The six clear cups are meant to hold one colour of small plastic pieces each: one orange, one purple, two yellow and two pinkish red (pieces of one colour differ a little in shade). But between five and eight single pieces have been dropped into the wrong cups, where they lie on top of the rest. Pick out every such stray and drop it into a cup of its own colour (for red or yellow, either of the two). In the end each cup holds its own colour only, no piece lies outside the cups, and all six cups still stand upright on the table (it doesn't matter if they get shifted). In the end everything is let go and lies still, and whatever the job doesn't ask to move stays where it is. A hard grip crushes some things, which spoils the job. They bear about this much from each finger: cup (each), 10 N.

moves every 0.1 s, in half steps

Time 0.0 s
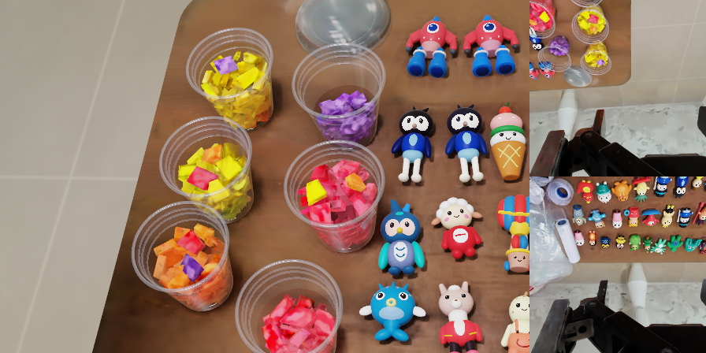C555 R594586324508588548401502514088e559546177 L418585351508587548401499517087e410543200

L506514498496500501460
L510528498490500502460
L526568495482500502460
L541602496476500504471
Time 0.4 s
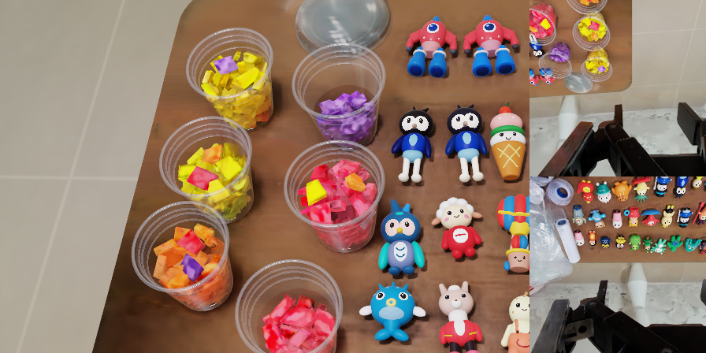C555 R594586324508588548401502514088e559546177 L419590350507589544402499517051e410542202

L559640493470500505485
L573662495467498503495
L582674498465498502500
L585680499465498502500
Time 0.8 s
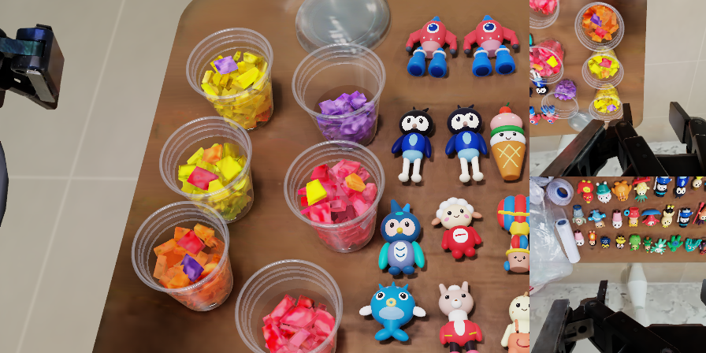C555 R594586324508588548401502514088e559546177 L426610348504595531402498518041e411535209

L579668501463498503500
L573656501463498503500
L563630505465498502500
L556608507468498501500
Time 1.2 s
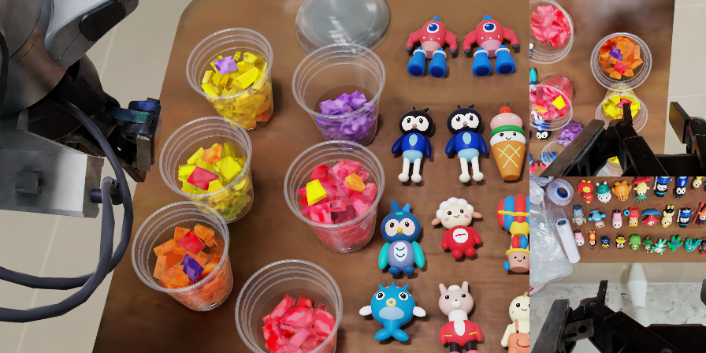C555 R594586324508588548401502514088e559546177 L435637345501599512402499518041e414523231

L546572511473498501500
L539546514478498499500
L531522514487496498500
L526506512493496498500
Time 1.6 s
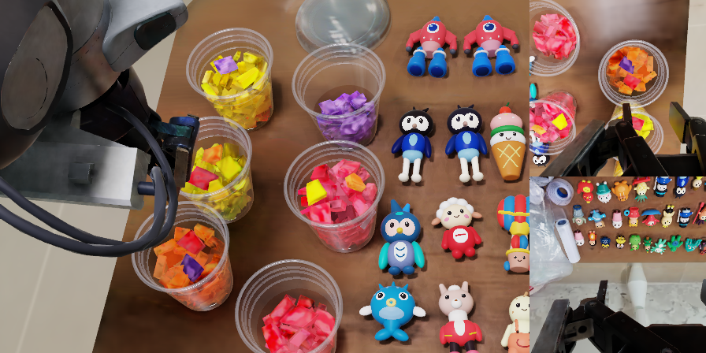C555 R594586324508588548401502514088e559546177 L438646346499600502402499518041e416518246

L520496508
L518492504
L516492503
L515494501
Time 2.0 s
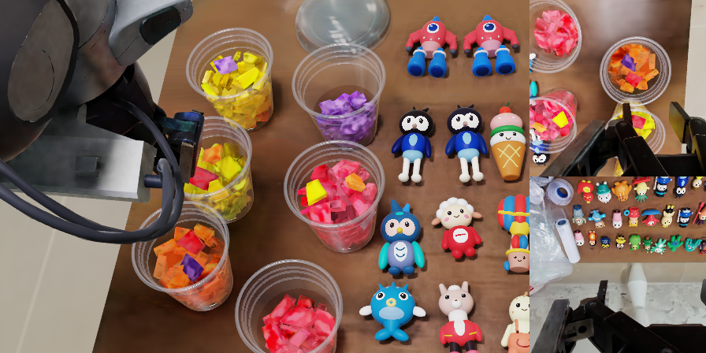C555 R594586324508588548401502514088e559546177 L439646347500600501402499518041e417518247

L515494499
L510496498
L506498500
hold
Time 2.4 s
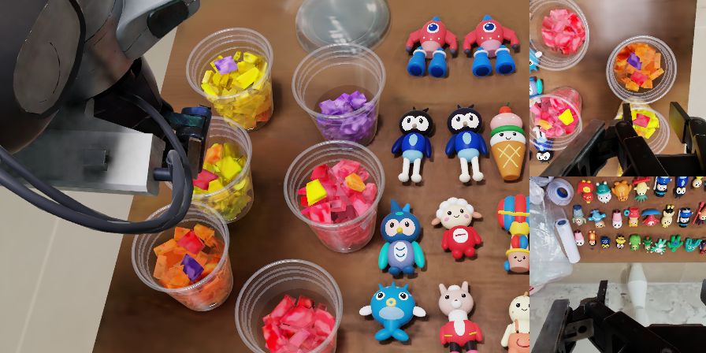C555 R594586324508588548401502514088e559546177 L441645347500600501401500517041e417518247

hold
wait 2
L497516491490506502494
L494532479480512503494
L496548476467520508495
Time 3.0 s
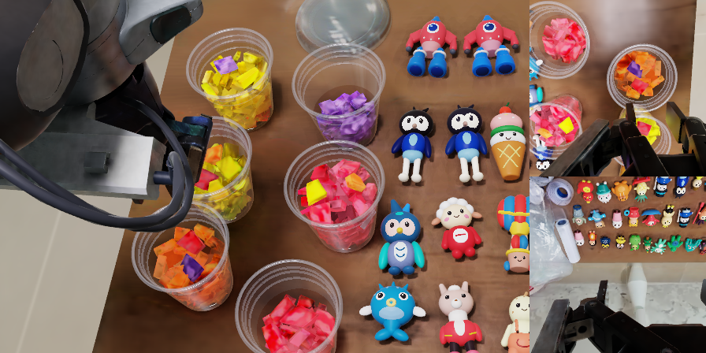C555 R594586324508588548401502514088e559546177 L440646345500600497401500517035e417518248

L495560481458528509500
L495570491459530510500
L494578500462528512500
L490580508474522510500
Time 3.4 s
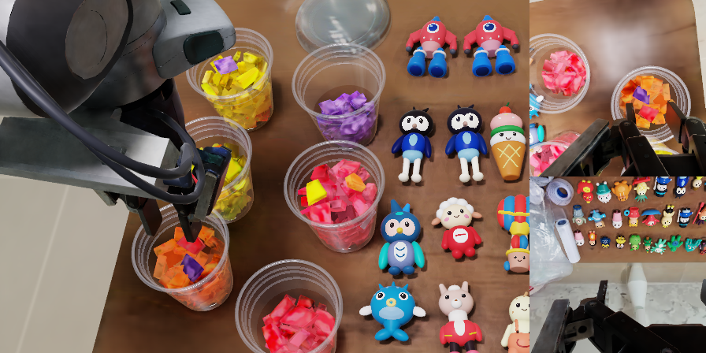C555 R594586324508588548401502514088e559546177 L441655340495597476404501528036e420518265

L490578508486516507500
L488560509493512505500
L486542509501510504500
L486522514503510503500
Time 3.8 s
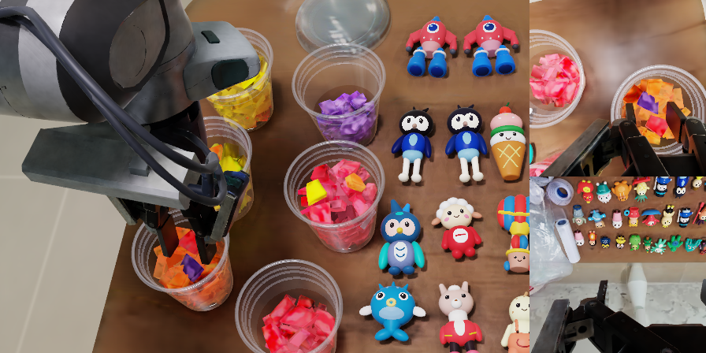C555 R594586324508588548401502514088e559546177 L441665340493595470404502530036e422519277

L485510516505510502500
L485504518505510502500
L486504520505510502500
L485504518505510502500
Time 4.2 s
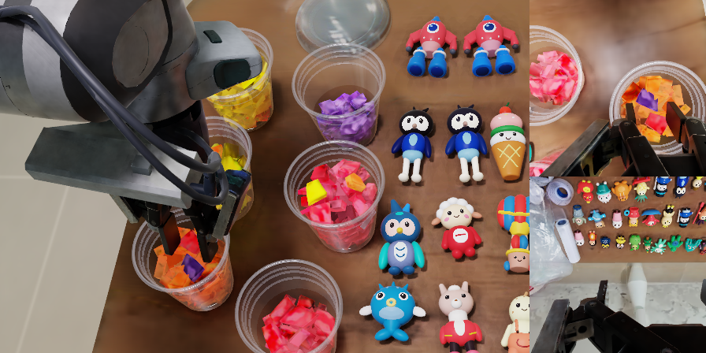C555 R594586324508588548401502514088e559546177 L442665341493595470405502530036e422520278

L485506518505508502500
L484508514505508502500
L484508514505508502500
L483508512505508502500
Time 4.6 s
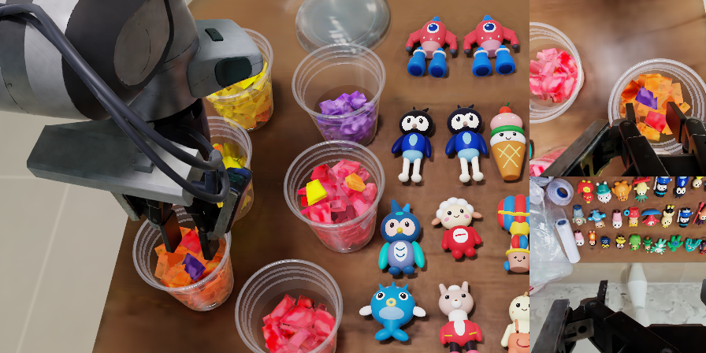C555 R594586324508588548401502514088e559546177 L442665342493595470405502530036e423520279

L483508512503508503500
L483510512503508503500
L484512514503508503500
L487514511503506503500
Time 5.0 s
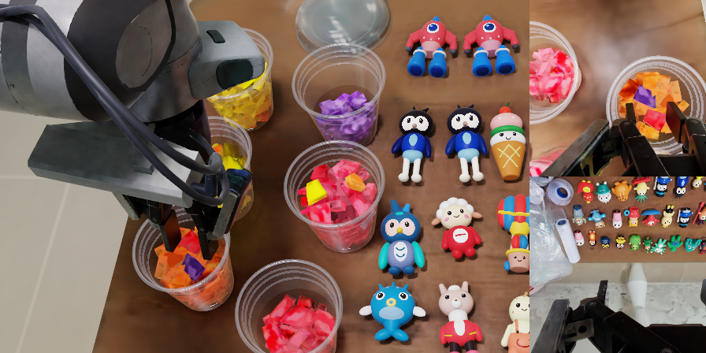C555 R594586324508588548401502514088e559546177 L441666342492595470405501531036e423520280

L487514511503506501500
L488512509503506501500
L488510509503504501500
L488506509504504501464
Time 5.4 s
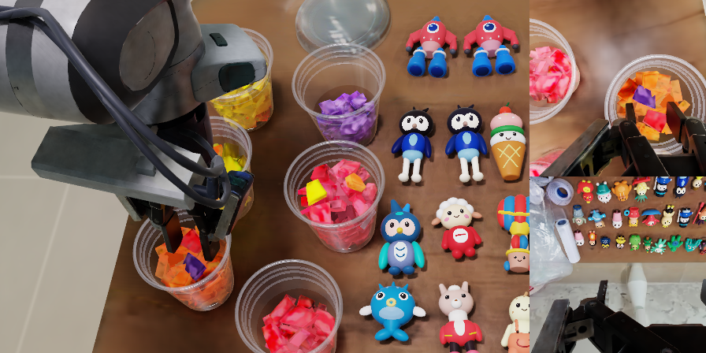C555 R594586324508588548401502514088e559546177 L441667342491595470405501532035e423520281

L488506507504504501464
L488506507503504501465
L488508502503504501480
L487508500503504501495
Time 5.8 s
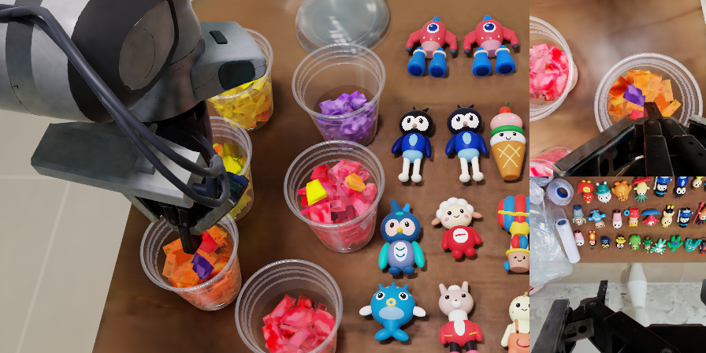C555 R594586324508588548401502514088e559546177 L441667343491595471406501533000e423520281

L489506500
L491506499
L492506496
L492506496
L492506496
L492506496
L492506496
L492506496
L492506496
L492506496
L492506496
L492506496
L492506496
L492506496
L492506496
L492506496
L492506496
L492506496
L492506496
L492506496
L494490494
L494474494
L496434495509500497500
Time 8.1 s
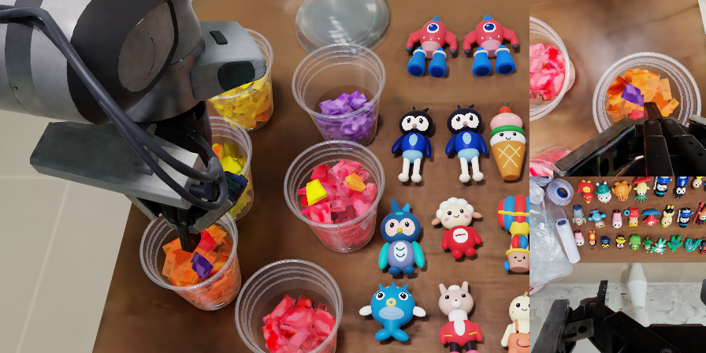C555 R594586324508588548401502514088e559546177 L441667344490596472406500534000e423520281

L499394496519500493500
L504370501530500489500
L512360498540498486500
L516382490541498483540
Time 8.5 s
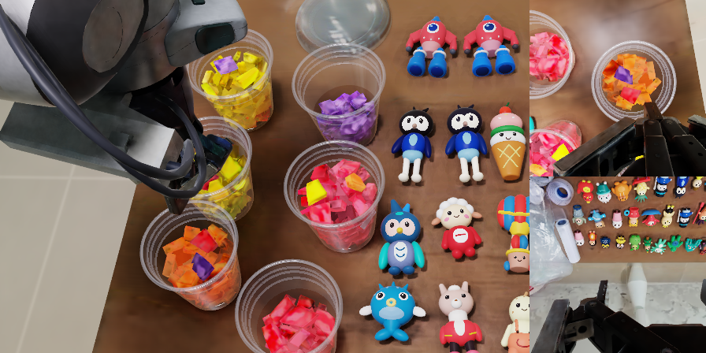C555 R594586324508588548401502514088e559546177 L441654349493599486406498535000e420518267

L518412485538498482540
L518448479526498484540
L517470477515498488532
L516482479505498492520
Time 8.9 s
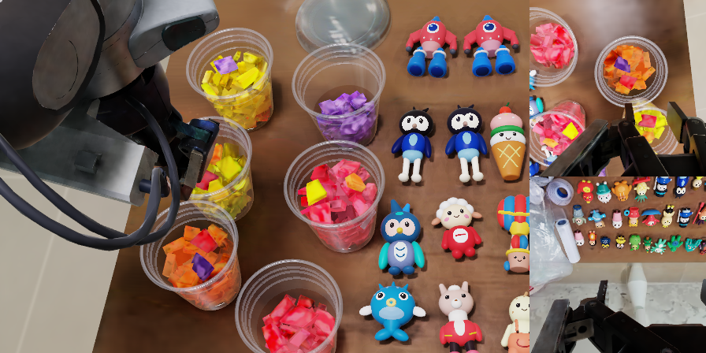C555 R594586324508588548401502514088e559546177 L441647348497600499406497534041e417518252

L518486485502498493507
L517484489502498493500
L518484491502498493500
L516484490502500493500
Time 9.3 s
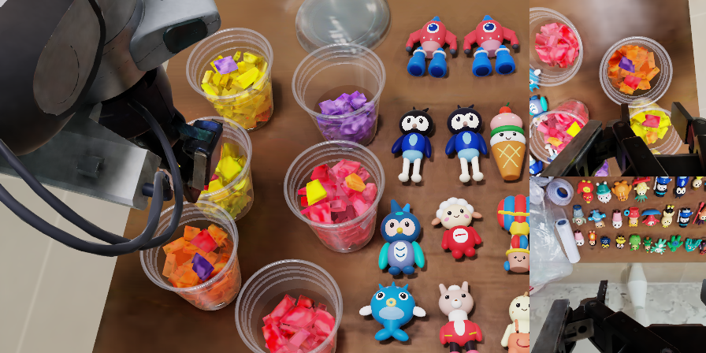C555 R594586324508588548401502514088e559546177 L442647347499600500406499534045e417518251

L508486493
L501490491
L497494492
L498498494
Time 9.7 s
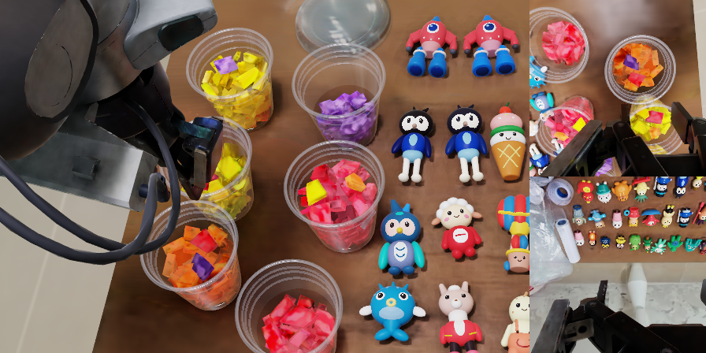C555 R594586324508588548401502514088e559546177 L443645347501600501406500534045e416518248

L499502496
hold
hold
hold
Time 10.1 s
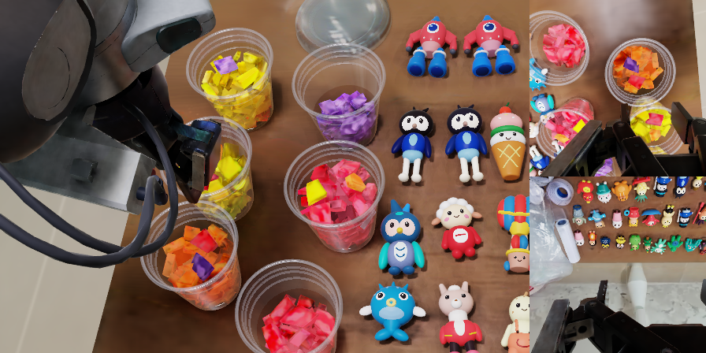C555 R594586324508588548401502514088e559546177 L443645346501600501406500534045e416518247

hold
hold
L501516496491516505482
L499532485482534509482
L498548484470556517484
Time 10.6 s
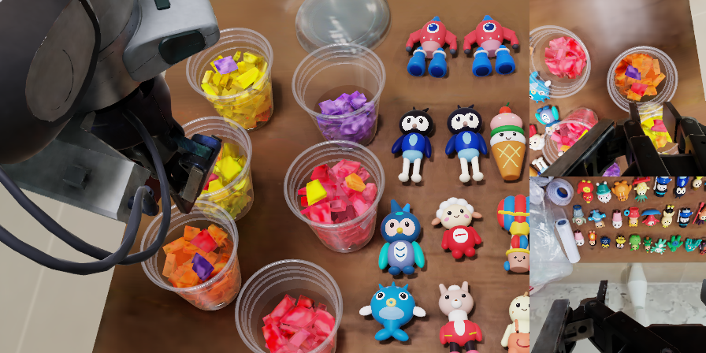C555 R594586324508588548401502514088e559546177 L443647343499600496410501543028e416518249

L497560491464572524500
L496572506466572529500
L497582516468568531500
L500584519478546523500
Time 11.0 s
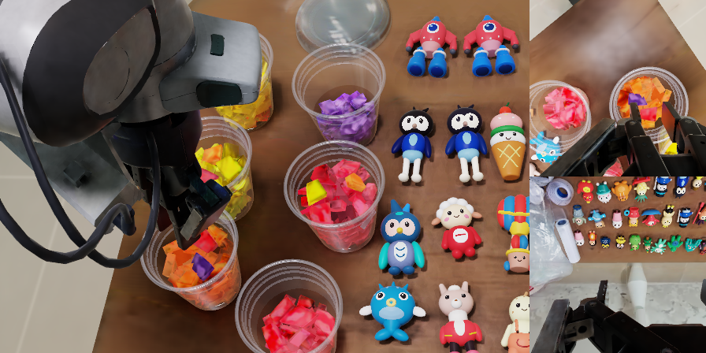C555 R594586324508588548401502514088e559546177 L442655340485597483429501570027e419517262

L502580518486526516500
L500562519493514509500
L499544522500508506500
L498528524502506506500
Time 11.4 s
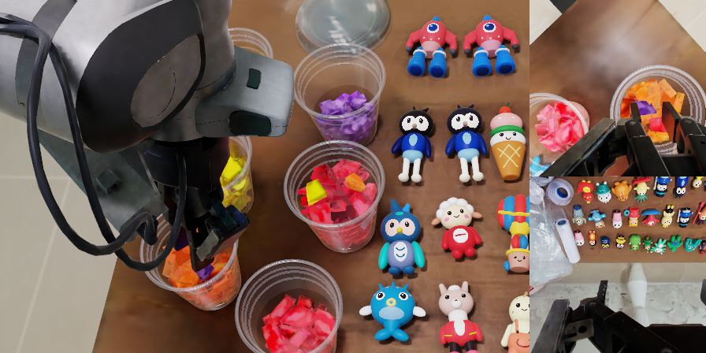C555 R594586324508588548401502514088e559546177 L442664339480596478434503575027e423519273

L499516526504504505500
L498512529506504504500
L498512529506504504500
L497512527506502504500
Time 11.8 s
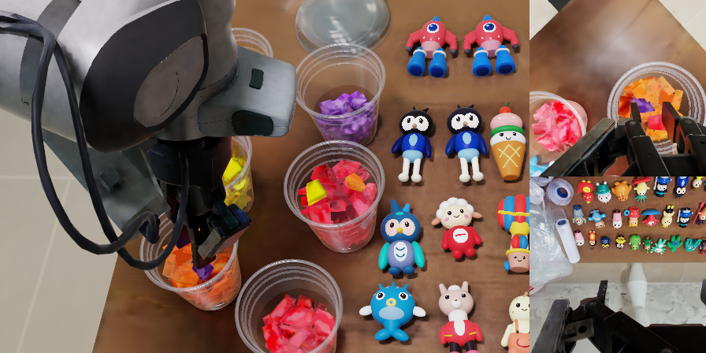C555 R594586324508588548401502514088e559546177 L443664340480596479435503576027e423519275

L496514525504502505500
L496514525
L496514525
L495514523
L495516523
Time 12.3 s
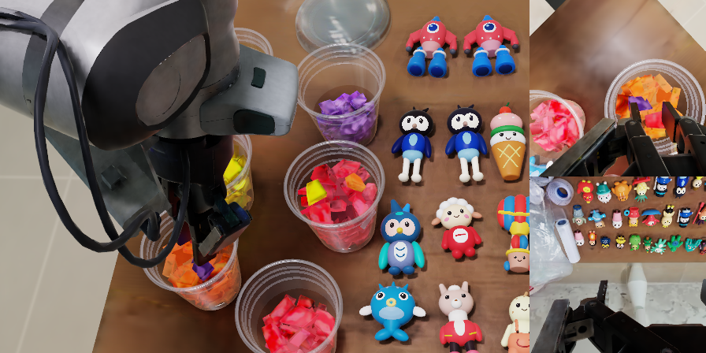C555 R594586324508588548401502514088e559546177 L442665342479596480436502576027e423519276

L497518520
L498518513
L499516509
L499512504
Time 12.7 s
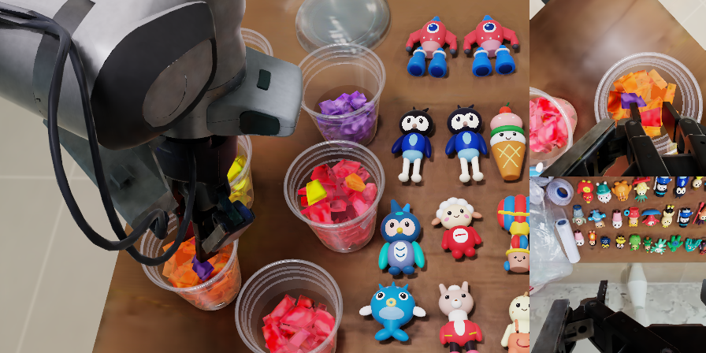C555 R594586324508588548401502514088e559546177 L442667343478595480436501576027e424520279

L499506503
hold
L498500501502500499472
L498500501502500499472
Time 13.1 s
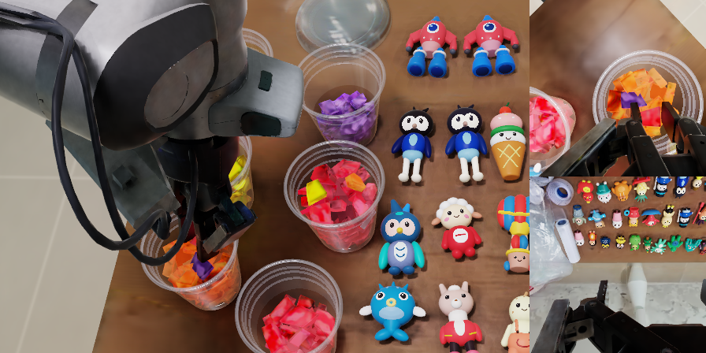C555 R594586324508588548401502514088e559546177 L442668344478595480436501576023e424520280

L498500501502500499473
L499500498500500500480
L499500496500500500480
L501500496500500500480
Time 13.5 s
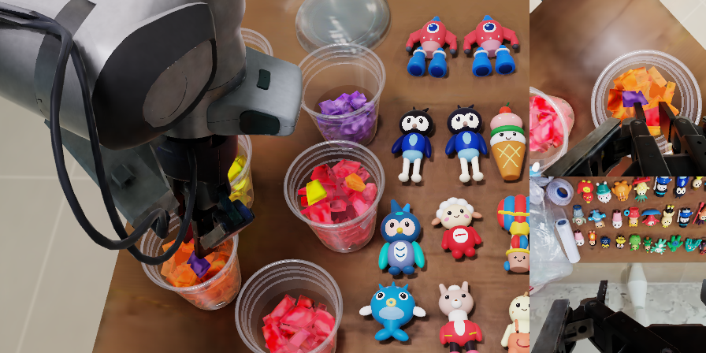C555 R594586324508588548401502514088e559546177 L442668344478596481435501576020e424520280

L501500496
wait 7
L499484496
L499466496
L502434493503490497490
L502400489504482494490
L527400469509468490490
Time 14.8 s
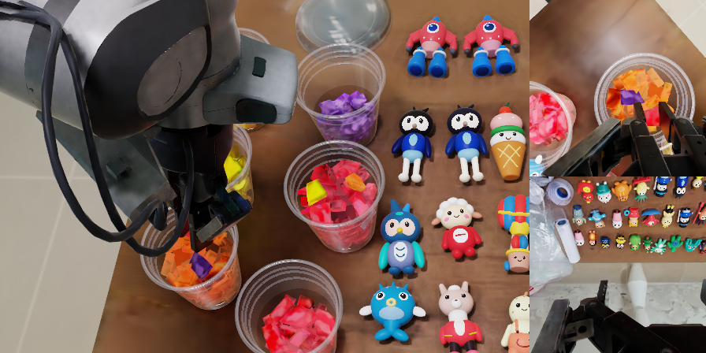C555 R594586324508588548401502514088e559546177 L442664344478596481433500575020e424519277

L551412448512460487490
L583444419515452484490
L608472393517446483490
L614488391520444484490
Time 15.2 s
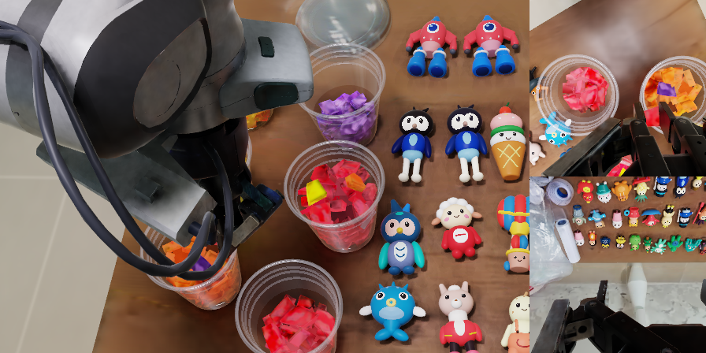C555 R594586324508588548401502514088e559546177 L453656335489598485416499554020e421517260

L609492401524442485490
L579500429522446486490
L551504454523448487490
L524536479519456489490
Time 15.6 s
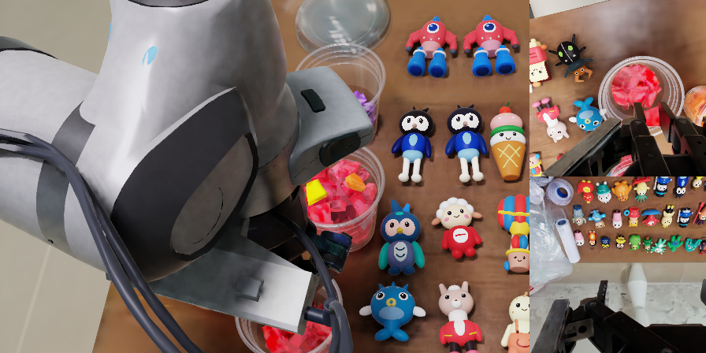C555 R594586324508588548401502514088e559546177 L464657325495600493405497532020e420518251

L510568492516462490490
L507566495509474490490
L507558495502484493490
L513536500496492495514
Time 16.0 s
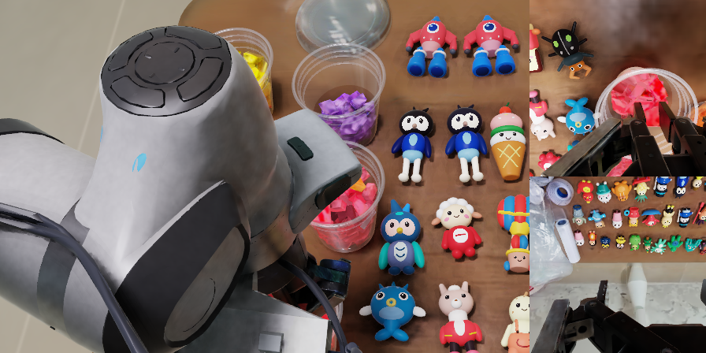C555 R594586324508588548401502514088e559546177 L463666324498600502402498518020e422518253

L516518503496496495508
L517504507496496495508
L518498508
L516496509
